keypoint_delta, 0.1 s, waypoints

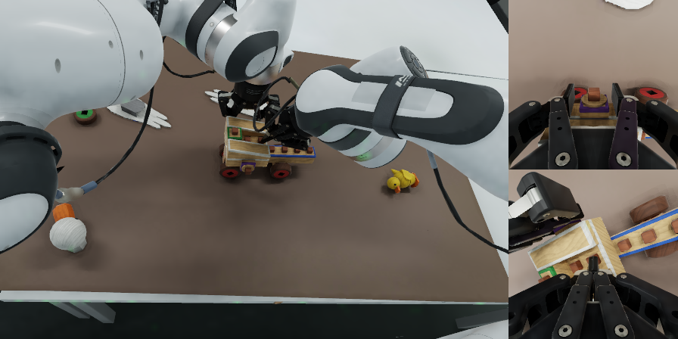R 126 584 454, -46 86 21, 78 51 -36, 0. L 78 625 523, -1 100 0, 100 1 8, 48. Camera 714, 14 84 53, 99 -16 0

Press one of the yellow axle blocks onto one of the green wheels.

R499500500502500500502500500 L506498501497499499506500501
